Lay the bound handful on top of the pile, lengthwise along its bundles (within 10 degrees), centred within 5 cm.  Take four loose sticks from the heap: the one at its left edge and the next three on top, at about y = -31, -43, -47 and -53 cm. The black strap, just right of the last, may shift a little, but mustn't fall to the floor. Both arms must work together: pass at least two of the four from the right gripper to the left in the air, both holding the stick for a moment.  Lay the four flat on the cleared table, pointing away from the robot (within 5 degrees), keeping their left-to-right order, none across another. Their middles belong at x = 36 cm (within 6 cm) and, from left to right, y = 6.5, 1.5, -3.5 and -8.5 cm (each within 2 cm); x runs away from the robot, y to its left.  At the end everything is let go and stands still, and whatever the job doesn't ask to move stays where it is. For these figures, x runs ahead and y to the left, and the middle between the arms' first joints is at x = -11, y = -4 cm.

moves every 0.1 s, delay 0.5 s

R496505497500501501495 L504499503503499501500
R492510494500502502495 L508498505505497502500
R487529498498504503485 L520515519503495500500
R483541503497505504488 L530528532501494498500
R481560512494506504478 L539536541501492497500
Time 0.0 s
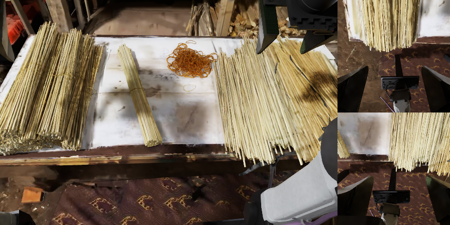C552 R562571343495589545600502508087 L428571328498589545600499507087

R481573520491507504484 L541538548502489496500
R481576523492508504476 L543540551503488496500
R481576524493509504485 L543539552504487496500
R479571523495508506478 L544538552504486496500
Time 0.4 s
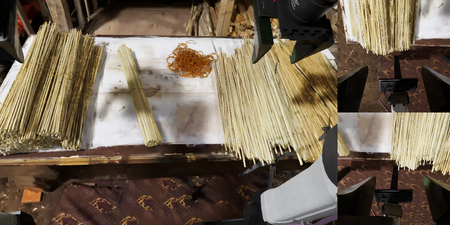C552 R559581341492592539600505507071 L434577332498590545600498507087

R477566522496507508487 L545538552504486496500
R489557520497506507487 L546536554505487495500
R499551517498506506494 L546533555506487495500
R510539513501503505500 L546531554506488495500
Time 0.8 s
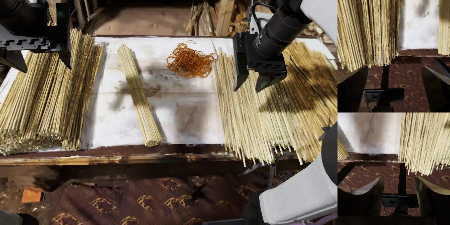C552 R553606344490596525599510501042 L449591344500591542599495511087

R518531509502501504500 L547528555507488495500
R518522506502500503500 L544528551507490496500
R513516504501498502500 L541530546506491496500
R504510501500497502500 L535530538505493498500
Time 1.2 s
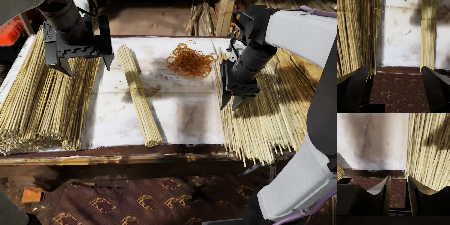C552 R549627348488597519599513496025 L465605358500591541598492519087

R500507499499497502500 L530528534505494498500
R503503499499499500500 L523519526505495499500
R506501501499500498500 L517511521505496499500
R506501500 L510502516504497500500
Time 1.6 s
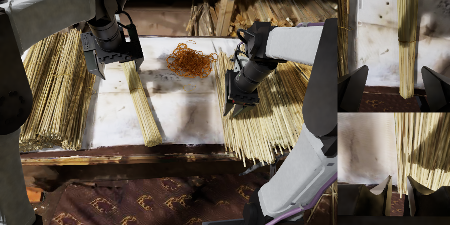C552 R555634351487597522599514493024 L479618372500590543596488525087

R505501500 L506497513504497500500
R505501500 L502499506501499500500
R505501500 L499503499498500501500
R505501500 L500504499
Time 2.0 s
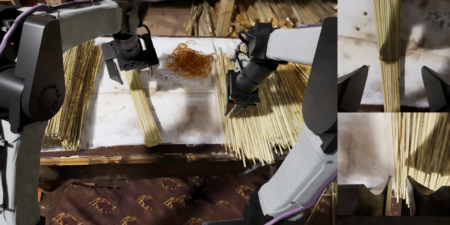C552 R556635352487596523599514495024 L487628378500590543595487528087

R505501500 L499504499
R505501500 L500503499
R504500500 L500503499
R503499500 L500503499
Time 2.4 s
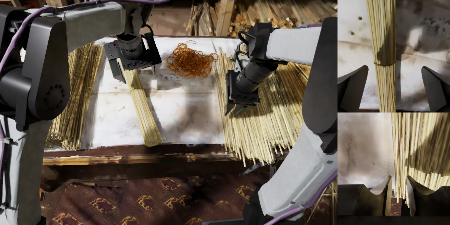C552 R556635352487597523599514495024 L488628380500589545595486528087

R501498500 L500503499
L500503499
L500503498
L499502498
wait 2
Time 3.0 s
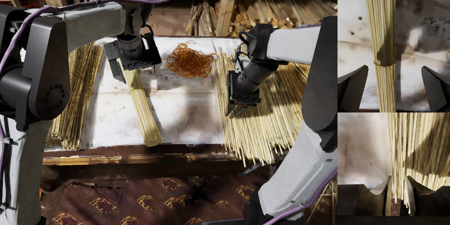C552 R557636352488597522599513495024 L488628380500589545595486528087

hold
hold
hold
R501506497498500501492 L498494503503498499500
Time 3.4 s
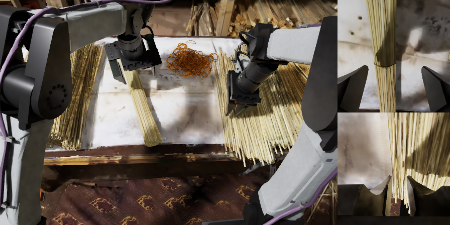C552 R557635353488597523599513495024 L488629380499590544595487529087

R501512496496500501492 L496488505506497498500
R501515495494500501495 L492496505506496498500
R499516494494500501500 L489505504506496499500
R499512495495500501500 L490517501505496499500
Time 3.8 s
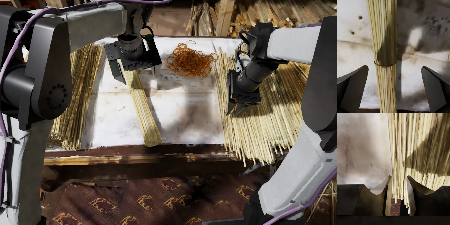C552 R557635353488597523599513495024 L488629380499590543595487529087

R499510496496500501500 L491521503504496499500
R499508496497500501500 L493521505505497499500
R499507496497500501500 L496522506505497498500
R499506497 L496520505504498499500
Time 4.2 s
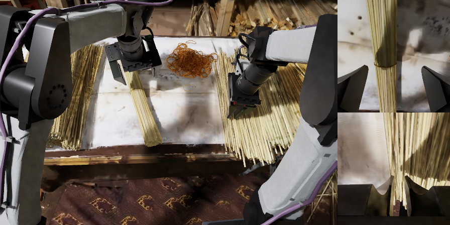C552 R558639352488598518599513494017 L487632379499591542595487529087

R498507497497500501500 L496516504503498499500
R498507496 L497510505503499499460
R499507496 L497507503502499499460
R498506497498500501492 L496506501501499500460
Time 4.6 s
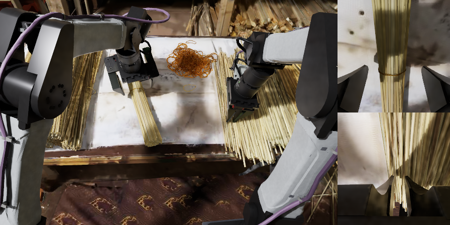C552 R558642351488598515599513494017 L486640377499591542595488530087

R498506497498500501492 L496506499500499501460
R497505497498500501486 L497506498500500500460
R495505497498499501491 L497506498500500500460
R494505497 L498502500499500500460
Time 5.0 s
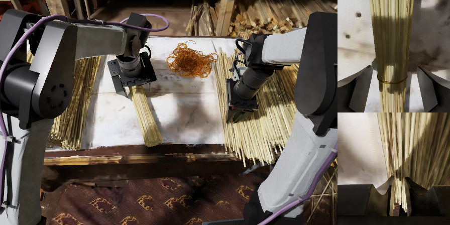C552 R558643351488598513599513493017 L486642378499590544595487529048

R494505497 L498498501498500500460
R496502498499500501500 L498498501
R498500499500501501497 L499498501
R498500499 L498499501500499500490
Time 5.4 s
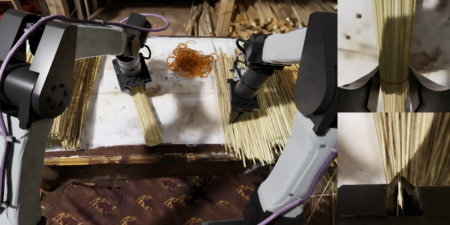C552 R559643351489599513599512493004 L486642378499590544595487530042

R497500499 L498500502
R497500499 L498500502
R497500499 L498500502
R497500499 L498500502
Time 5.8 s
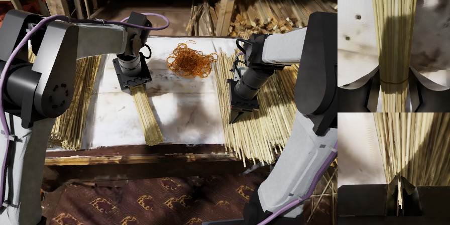C552 R559643351489599513599512493004 L486642379499590543595487530042

R497500499 L498500502
R497500499 L498500502
R497500499 L498500502
R498500499 L498500502
R498500499 L498500501
R498500499 L498500501
R498500499 L498500501
L498500501
L499500501
R499500499 L499500501
L499500501
hold
R495489496500501502497 L499483501502501499490
R492477493501502502497 L499466501503501498490
R489464493502501504497 L498449499502502498490
R488454492502500505497 L499433498503502497490
R478448492502497510497 L500417498504503497490
R470447490501494514497 L500407496505504497490
R455450482499492521497 L488405492506507498490
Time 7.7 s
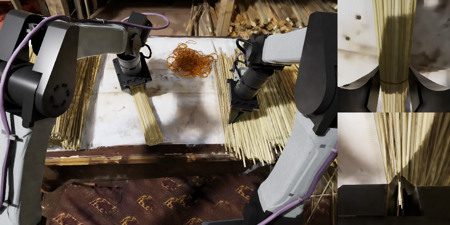C552 R558642351488598513599513492004 L486642379498591542595488530042

R445452477497490527497 L475408488506510500490
R437453474496488532497 L455420483504514503490
R434452475496488534497 L442429483504518506490
R435456478496489533497 L436437482504521508490
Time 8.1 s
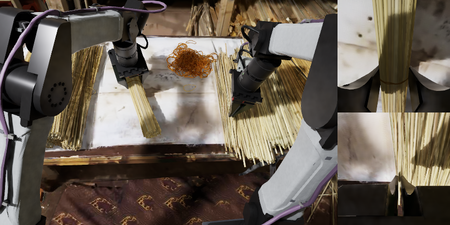C552 R554630350482597517598520491004 L483631380497592540594490532042

R437460480497490532497 L436441482505523509490
R443482488497492527497 L442452482505522507490
R448504495496494523497 L448462482505521505490
R455518500497496517497 L454473490508517503490
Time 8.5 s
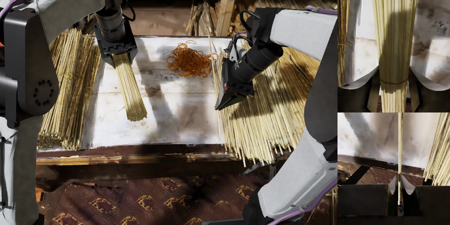C552 R538619345456589511590544498004 L470613380496591541596492527042

R460525504497497514497 L458484495510514501490
R470519506500498510497 L468492500510511500490
R477512507502499508497 L477493505512510499490
R485505506503499506497 L492492508513510499490
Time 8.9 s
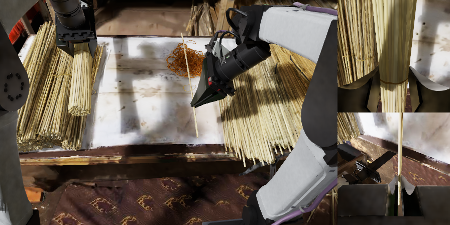C552 R521614341435576503576565502004 L446606377493592539599501515042

R490503505502499505497 L502491510513509499490
R497503506503498502497 L508490510513508499490
R501504509505498500497 L508488510513506499490
R502504507504497500497 L508486508512506499490
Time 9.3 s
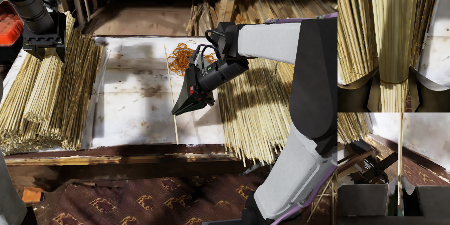C552 R512621341429570499570571500004 L429612373493593536599503511042

R501503507504497500497 L508484506510505499490
R500503506504497500497 L508482504509505499490
R500502506505497500497 L508481503509504499490
R500501506505497500497 L508489502505503499514
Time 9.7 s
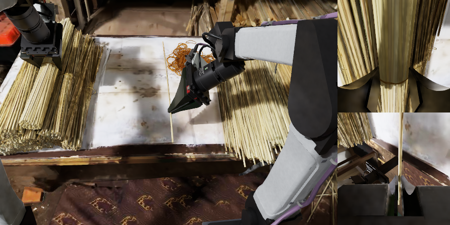C552 R511621342428569501569572501004 L428618374495592539600503507042

R500501506505497500497 L508497500502502499513
R500501505505497500497 L508497500502502499512
R500501506505497500497 L507497500502502499500
R500501506504497500497 L507487499502503499500
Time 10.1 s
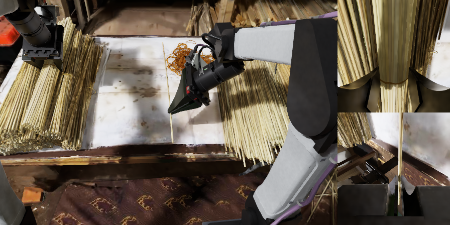C552 R511622342428569501569572501004 L428619374495591541600503506042

R500501506504497500497 L507477497502503499500
R500501505504497500497 L508466497501503499500
R500501505505497500497 L509457497
R500501505505497500497 L521453494499502496500
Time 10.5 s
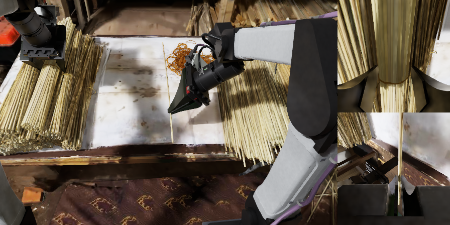C552 R511622342428569501569572501004 L428619374495591541600502506053

R500501505504497500497 L534456489497502494500
R500501505504497500497 L555461481496503490500
R500501505504497500497 L574466475497503486500
R500501505504497500497 L590485472496504481505
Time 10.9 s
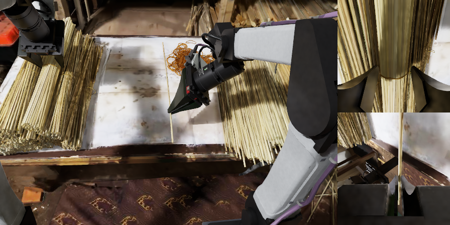C552 R511622342428569501569572501004 L428611376495590544600503506053

R500501505504497500497 L596494473498503477505
R500501505504498500497 L596498472500502474506
R500500505503498500497 L596499475502501472500
R500500504 L597498479504500470500
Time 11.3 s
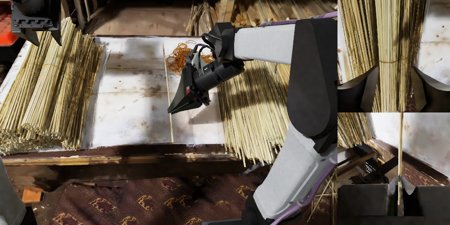C552 R511622342428569501569572501004 L437598376498589546600499506053

R500500503 L598496481505500469500
L597494482505500469500
L596493483505500469500
L585493488505501472500
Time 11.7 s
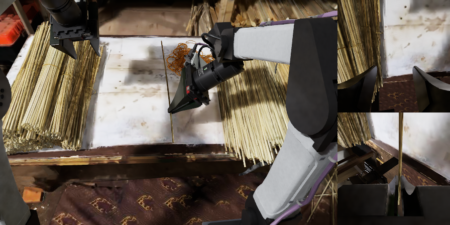C552 R511622343428569501569572503004 L463602367515591539598481505060

L575495493505501475500
L557507503503501481500
L545523509500501487500
L535530511499501491500
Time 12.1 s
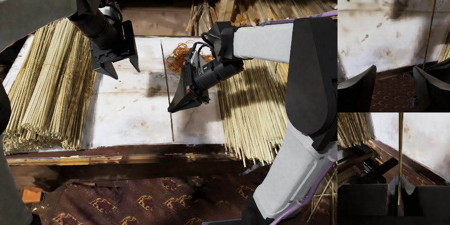C552 R511622343428569501569572505004 L489609360535586537591460507060

L530533507498502494500
L525520503500503495496
L522508501503503495500
L518501499503503496500
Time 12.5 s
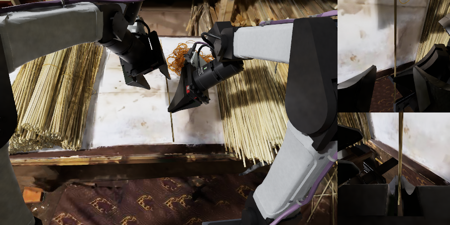C552 R511622344428569501569572505004 L505613361547579540584446507060

L515500497502503496500
L509501495501502499500
L506502495501502500500
L506502495
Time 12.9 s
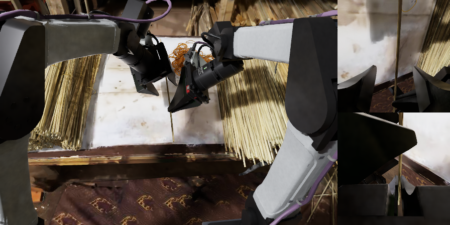C552 R511622344428569501569572505004 L509623365547580538583446510057

L506501495
L507501494
L507501494
L507501494
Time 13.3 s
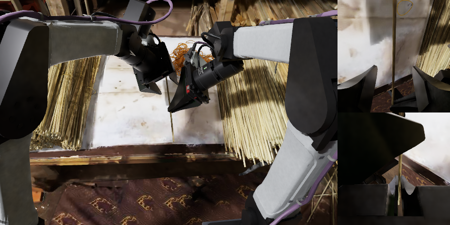C552 R511622344428569501569572505004 L510623365548578539583445509057

L507501494
L507501494
L506501494
L505501495
L503500497
L502498500
L501498499
L501499499
L501499499
L501498499
L501498499
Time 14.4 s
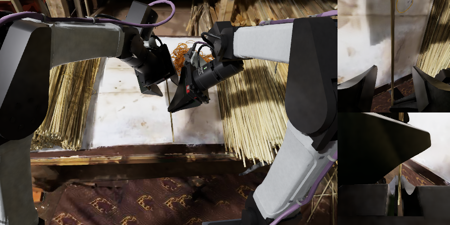C552 R511622344428569501569572505004 L511624364548579539583445508057

L501498499
L501498499
L501498499
L501498499
L501498499500501500460
L501498499500500500460
L501498499500500500460
L501498499500500500482
L502497499500501499491
L503496498
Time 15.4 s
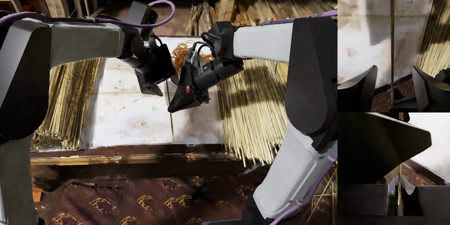C552 R511622344428569501569572505004 L511624365548578539583445508042

L503496498
L503497498
L503496498
L503496498
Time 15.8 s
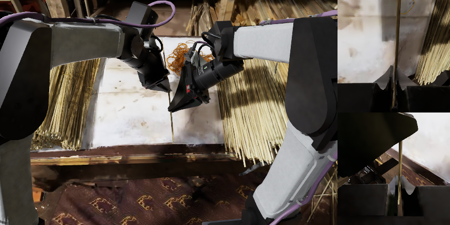C552 R511622344428569501569572505004 L511624365547579539584446509004

L503496498
L503497498
L503496498
L503496498
L503497498
L503497498
L503496498
L503497498
L503496498
L503496498
L503496498
R500500499500500500521 L503497498
R500500499500500500521 L503496499
R500500499500500500516 L503497499
L502497499
L502497499
L502497499
L502497499
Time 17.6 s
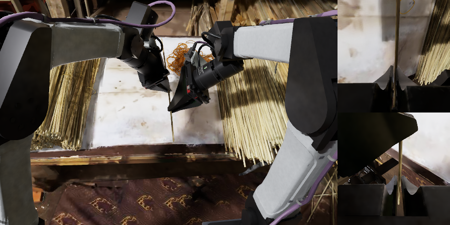C552 R511622344428569501569572505023 L511624365547579539584446508004

R503487495500500502500 L502497499
R505475490499499504500 L502497499
R518471492501499500500 L501497500
R532468496502500494500 L501498500
R544470503505501487500 L493498501500500503497
R550478505506501480500 L485499502500500507497
R555494504503501473500 L468501504499500515497
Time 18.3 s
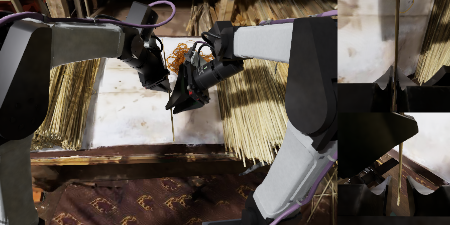C552 R511622343428569501569572505023 L511624364548579539583445508004

R558507505500501468500 L453503507498500523497
R561509507500501466500 L437505510498500531497
R563510510501502464500 L424513510497499536497
R565510511501502464500 L416523506494499540497
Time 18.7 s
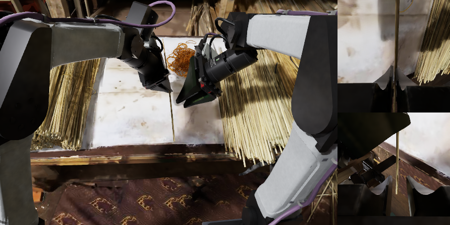C552 R521615346433574505574567506023 L511624364548579538583445508004

R566508511502502463500 L414526502492499541497
R568506518505503463500 L417528504493500537497
R569505524508503462500 L420528506494500532497
R568505526508503463500 L428531512497500524497
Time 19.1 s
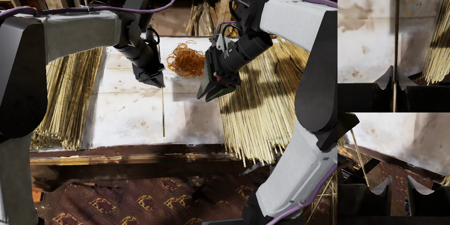C552 R536616351456589510590544507023 L501621367535585539592460506004

R568504527509503464500 L437534519499500517497
R564511521506503470500 L451531515499501512497
R561517515504503475500 L462530509498501510497
R554524508502502482500 L474523502498502508497
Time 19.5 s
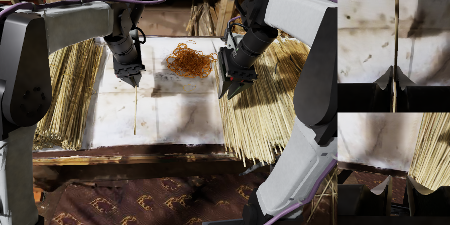C552 R551619354485598514599514506023 L482628370508593536599489507004

R547528504500501488500 L481516499498501508497
R536521505501500491500 L486512497497500506497
R528514507501500493500 L489509495496500504497
R519507506501499494500 L489509495496500504497
